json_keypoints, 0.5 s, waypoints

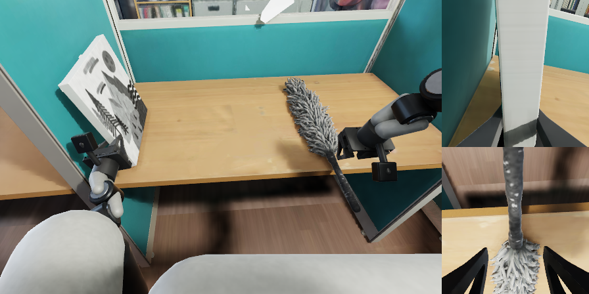R 461 -289 97, 24 1 -97, -3 100 0, 54. L 516 364 109, 100 6 5, 5 -98 21, 22. Base. Camera 65 61 544, 69 0 -72, 0 -100 0
{"right": {"points": [432.7, -290.3, 213.1, 462.7, -326.0, 96.5, 460.2, -251.9, 96.7]}, "left": {"points": [396.5, 356.4, 103.1, 517.2, 343.3, 113.1, 515.2, 383.9, 104.2]}, "base": [0.0, 0.0, 0.000]}

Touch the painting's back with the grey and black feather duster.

{"right": {"points": [432.6, -290.8, 213.2, 462.5, -327.3, 96.6, 460.0, -252.0, 96.7]}, "left": {"points": [396.5, 367.6, 94.0, 516.5, 365.3, 103.7, 515.7, 384.3, 97.6]}}
